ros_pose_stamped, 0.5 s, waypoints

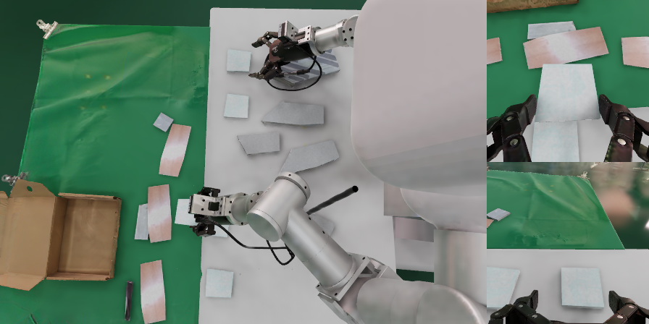R 297 -403 50, 74 -5 -67, 0 -100 7, 97. L 418 99 76, 54 6 -84, 0 -100 -7, 78. Camera 279 105 990, 2 -18 -98, -100 -9 0
right_pose: {position: {x: 0.2971, y: -0.4028, z: 0.0500}, orientation: {x: 0.914, y: 0.013, z: 0.404, w: 0.034}}
right_gripper: {position: 0.0974}
left_pose: {position: {x: 0.4185, y: 0.0986, z: 0.0757}, orientation: {x: -0.959, y: 0.011, z: -0.281, w: 0.035}}
left_gripper: {position: 0.0777}

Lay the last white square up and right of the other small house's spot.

right_pose: {position: {x: 0.1922, y: -0.3081, z: 0.0515}, orientation: {x: 0.916, y: 0.009, z: 0.397, w: 0.046}}
right_gripper: {position: 0.1050}
left_pose: {position: {x: 0.3325, y: 0.0008, z: 0.0410}, orientation: {x: -0.922, y: 0.090, z: -0.376, w: -0.027}}
left_gripper: {position: 0.0646}
